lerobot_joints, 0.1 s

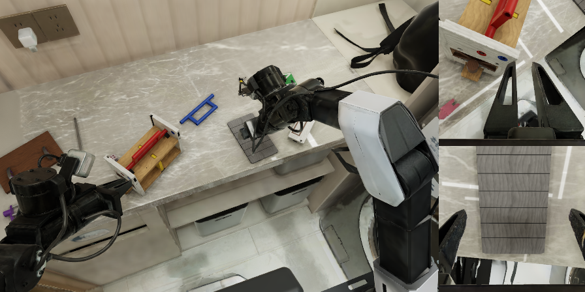R joints 15 122 -95 35 -4 6, 453 -219 56, 42 6 -91, 14 -99 -1, 98. L joints -22 98 -52 -14 -21 -3, 373 123 126, 54 -62 -57, -57 -77 29, 18. Camera 81 10 675, 49 -16 -85, -31 -95 0
{"right_j1.pos": 15.3, "right_j2.pos": 121.7, "right_j3.pos": -95.5, "right_j4.pos": 34.5, "right_j5.pos": -3.9, "right_j6.pos": 6.5, "right_grip.pos": 97, "left_j1.pos": -22.5, "left_j2.pos": 98.5, "left_j3.pos": -51.7, "left_j4.pos": -14.0, "left_j5.pos": -20.5, "left_j6.pos": -2.6, "left_grip.pos": 17}

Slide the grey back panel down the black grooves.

{"right_j1.pos": 15.6, "right_j2.pos": 126.4, "right_j3.pos": -102.6, "right_j4.pos": 39.3, "right_j5.pos": -4.1, "right_j6.pos": 6.8, "right_grip.pos": 98, "left_j1.pos": -27.5, "left_j2.pos": 99.5, "left_j3.pos": -50.7, "left_j4.pos": -19.2, "left_j5.pos": -16.9, "left_j6.pos": -9.2, "left_grip.pos": 17}
